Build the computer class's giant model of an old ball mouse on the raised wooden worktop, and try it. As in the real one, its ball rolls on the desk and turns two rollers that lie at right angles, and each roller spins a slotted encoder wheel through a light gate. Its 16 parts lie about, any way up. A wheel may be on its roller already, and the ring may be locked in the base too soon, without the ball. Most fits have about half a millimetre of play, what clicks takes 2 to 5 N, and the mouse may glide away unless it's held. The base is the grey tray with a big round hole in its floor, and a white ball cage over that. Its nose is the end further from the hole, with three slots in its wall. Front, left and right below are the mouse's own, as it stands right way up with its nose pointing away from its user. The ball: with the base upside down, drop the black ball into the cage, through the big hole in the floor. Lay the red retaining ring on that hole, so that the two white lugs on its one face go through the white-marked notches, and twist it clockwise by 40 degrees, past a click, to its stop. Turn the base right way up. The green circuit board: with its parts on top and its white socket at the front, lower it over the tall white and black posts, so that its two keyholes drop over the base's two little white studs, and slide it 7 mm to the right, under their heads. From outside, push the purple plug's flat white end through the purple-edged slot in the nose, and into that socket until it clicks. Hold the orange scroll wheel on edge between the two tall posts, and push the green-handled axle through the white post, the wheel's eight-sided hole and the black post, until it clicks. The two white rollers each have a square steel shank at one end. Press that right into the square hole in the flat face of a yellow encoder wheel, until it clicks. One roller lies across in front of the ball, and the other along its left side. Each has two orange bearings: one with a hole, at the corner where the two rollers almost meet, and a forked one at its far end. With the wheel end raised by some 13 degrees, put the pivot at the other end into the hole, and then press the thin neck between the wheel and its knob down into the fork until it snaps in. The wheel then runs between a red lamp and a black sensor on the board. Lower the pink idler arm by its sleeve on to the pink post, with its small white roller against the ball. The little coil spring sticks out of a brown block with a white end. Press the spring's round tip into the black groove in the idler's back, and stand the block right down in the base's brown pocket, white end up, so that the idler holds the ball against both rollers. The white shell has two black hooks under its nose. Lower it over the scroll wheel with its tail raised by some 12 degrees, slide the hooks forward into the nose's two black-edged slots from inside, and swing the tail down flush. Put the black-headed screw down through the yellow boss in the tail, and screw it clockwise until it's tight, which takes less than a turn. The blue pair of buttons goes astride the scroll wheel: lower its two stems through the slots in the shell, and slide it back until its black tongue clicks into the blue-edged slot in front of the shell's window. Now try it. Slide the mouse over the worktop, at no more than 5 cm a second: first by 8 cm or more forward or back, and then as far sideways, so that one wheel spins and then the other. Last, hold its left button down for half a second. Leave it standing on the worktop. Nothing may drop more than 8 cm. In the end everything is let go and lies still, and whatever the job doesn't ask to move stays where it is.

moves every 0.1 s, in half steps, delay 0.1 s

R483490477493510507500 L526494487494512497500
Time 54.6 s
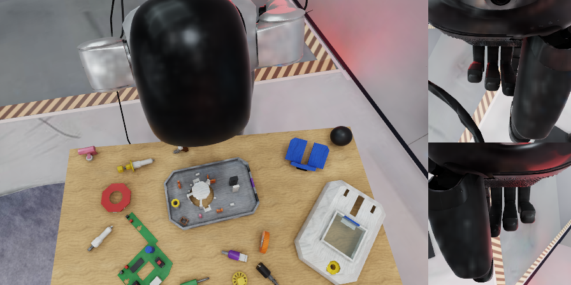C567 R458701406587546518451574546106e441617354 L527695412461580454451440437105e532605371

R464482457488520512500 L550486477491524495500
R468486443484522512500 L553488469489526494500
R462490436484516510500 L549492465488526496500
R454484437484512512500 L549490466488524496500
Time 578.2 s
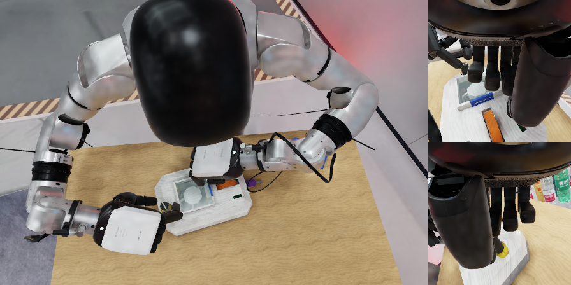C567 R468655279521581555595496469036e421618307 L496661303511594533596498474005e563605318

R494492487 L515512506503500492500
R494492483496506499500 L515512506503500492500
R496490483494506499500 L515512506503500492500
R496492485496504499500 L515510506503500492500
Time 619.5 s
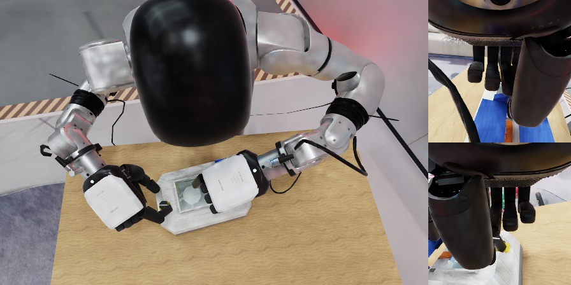C567 R467653281552582525550495414039e434623344 L499647289484586549596503526009e566602325

L488494500
L488494502
L490494503
L492494501
L494496501
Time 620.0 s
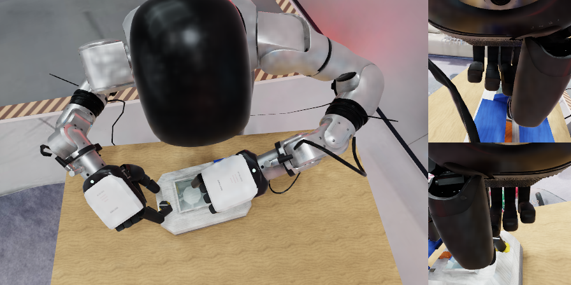C567 R467653281552582525550495414039e434623344 L498647289484586549596504526009e565602325

L496496501
L498498502
hold
hold
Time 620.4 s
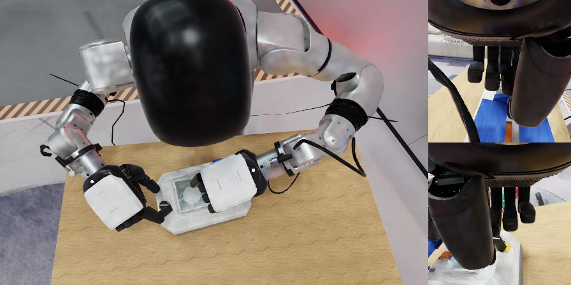C567 R467653281552582525550495414039e434623344 L498647290483586549597504526009e565602325

hold
L498504500498496498496
L496508501497494495496
L500514500497494495496
L504518499497498495496
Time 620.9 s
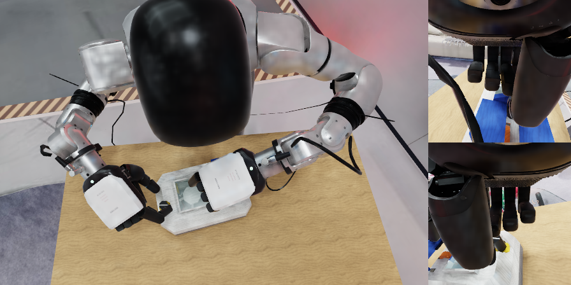C567 R467653281552582525550495414040e434623344 L496647290482586548596505527009e565603325

L506520499
L506522499
L508524501
L508524501
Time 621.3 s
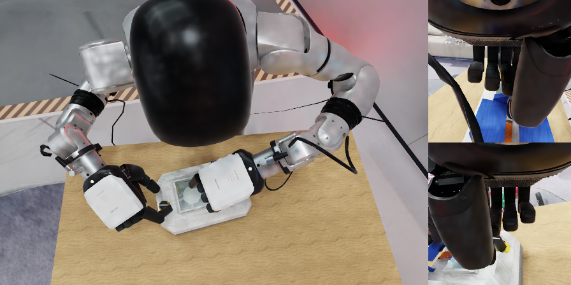C567 R467653281552582525550495414040e434623344 L497649290483587546596504527009e565604326

L508520501
L508520501
L508522503
L508522503
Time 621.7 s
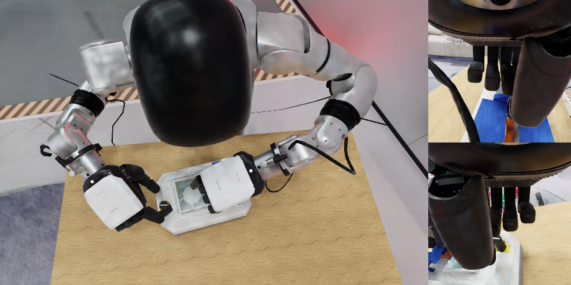C567 R467653281552582525550495414040e434623344 L497652290483587546596504527009e564605327

L506516503
L504510503
L504506503
L504504503
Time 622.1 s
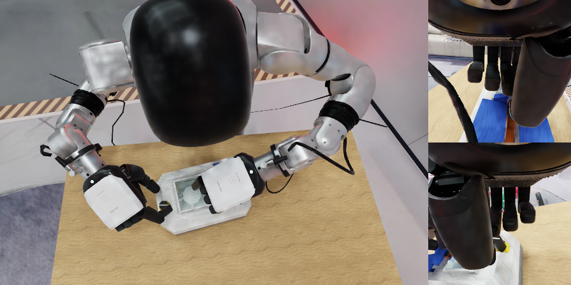C567 R467653281552582525550495414040e434623344 L498654290483587546596504528009e564605327

L504504501
L504504501
L504504501
hold
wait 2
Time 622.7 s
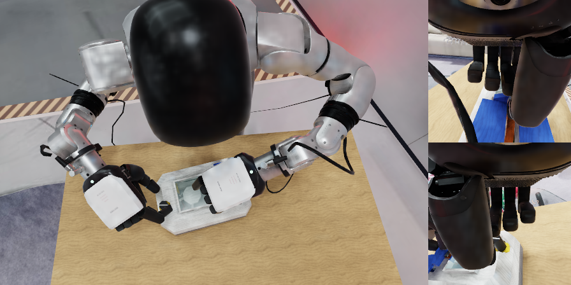C567 R467653281552582525550495414040e434623344 L498654290483587547596503528009e564605327

hold
L502504500502500498496
L502508500
L502512502
L500512500
L498514500
L498514500
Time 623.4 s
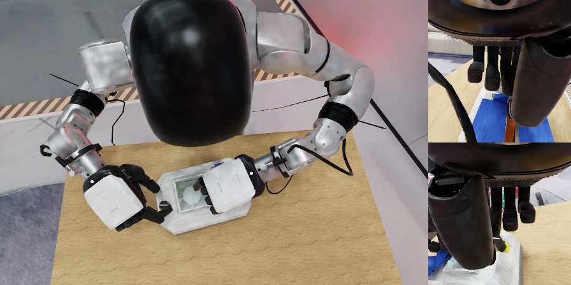C567 R467653281552582525550495414040e434623344 L499656290484587547596503528009e564606327

L498510500
L498504500
hold
hold
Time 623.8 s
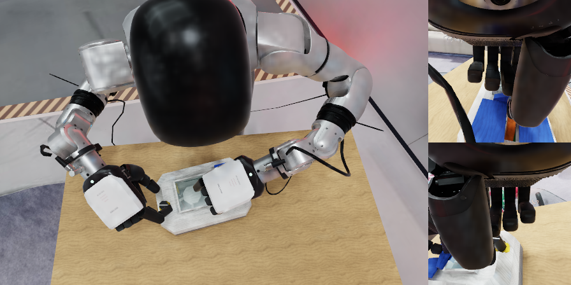C567 R467653281552582525550495414040e434623344 L499658290484587548596502528009e563607327

hold
L498500500500500500514
hold
L500498500500500500506
L500496498
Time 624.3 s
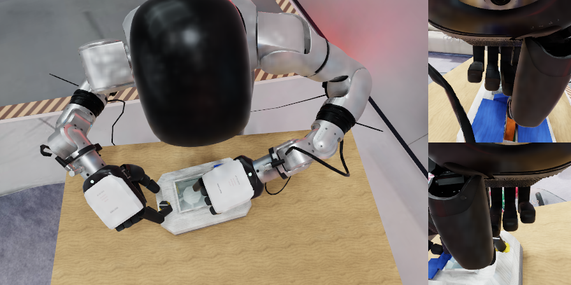C567 R467653281552582525550495414040e434623344 L498658290484587548596502528011e563607327

L500496500500500500512
L500494500500500500512
L501482496500500500507
L503470490500500500505
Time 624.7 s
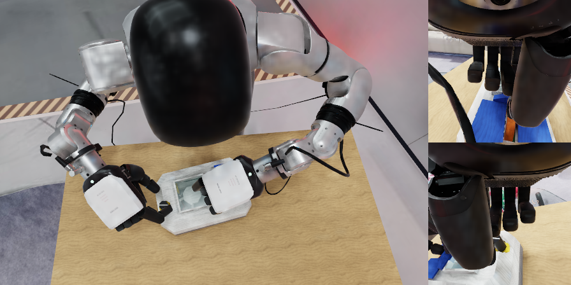C567 R467653281552582525550495414040e434623344 L498658290485586548596502527016e563606327

L508454487501492506505
L514446488503486510505
R499504492 L524448489506474517505
R501510482 L526452487507466523505
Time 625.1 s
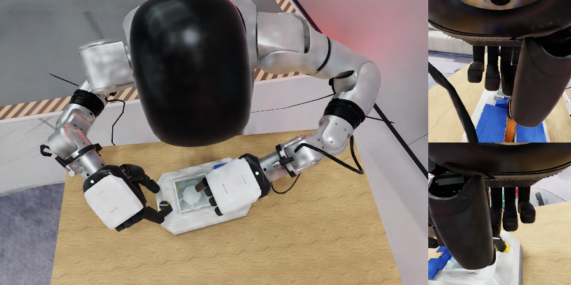C567 R467653281552582525550495414040e434623343 L501652289480585549595503532016e565603328

R501518482500498500500 L531458484507460525506
R500524486 L531458478503460523506
R499526492 L533462478503460521506
R501526496 L535466481503458521506
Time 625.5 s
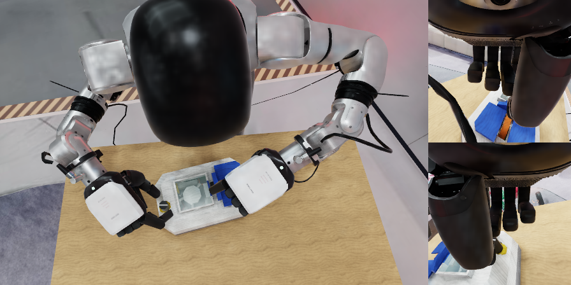C567 R467656279552581526550495414040e434624341 L506646290459577548584511554017e567597338

R500526498500498502496 L534470485503456519507
R500524498 L536476487502456516507
R502516498 L534484491502456514507
R502508498 L533490493502456514506
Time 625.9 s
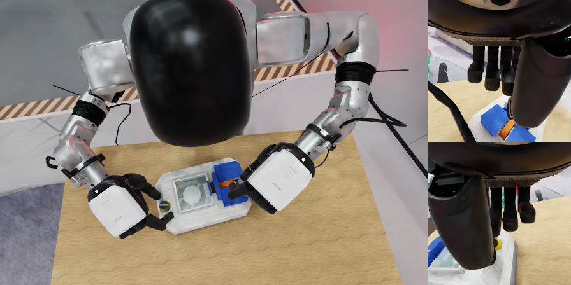C567 R467660278551582526551496414040e435625340 L512643289439570537565517574019e564595349

L531500498504456513507
L530508502505456511507
R502498498498500500493 L527520508507456509506
R502498498498500500493 L524526514507456509505
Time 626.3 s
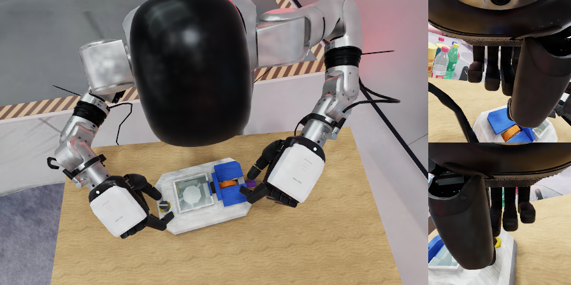C567 R467661278551582527551496414039e435625340 L517643288425563520541519589021e558596359

R502498498498500500488 L520536519511458510505
R500498498500500500492 L517540523511458510505
R500498500500500500486 L513546526513460510505
R500500500500500500490 L514552530517458510505
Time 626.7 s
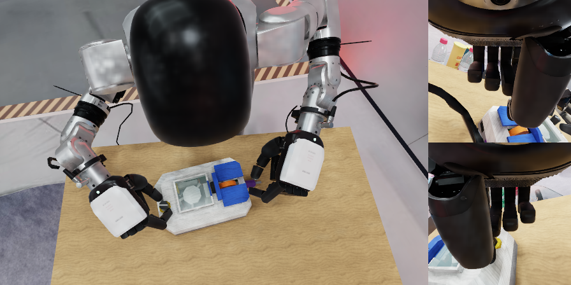C567 R467660278552582526551495414022e435625340 L521648290418558501514517597021e550596367

R500500500500500500486 L510552532519464511505
R500500500500500500488 L506546531517468510505
R500500500500500500488 L504538529515474508505
R500500500500500500488 L501526524511484506505
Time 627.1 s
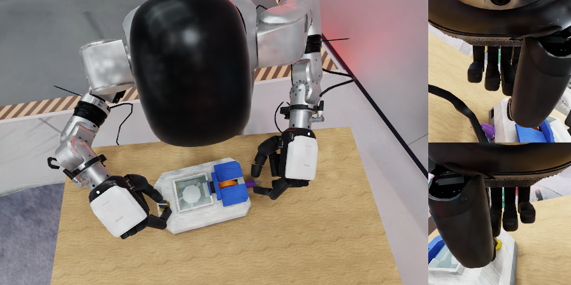C567 R467660278552582526551495414018e435625340 L523655293416553487491510599021e542598371

L499522520510488503505
L497520520510490503505
L499522522510488503505
L499522522509488505505
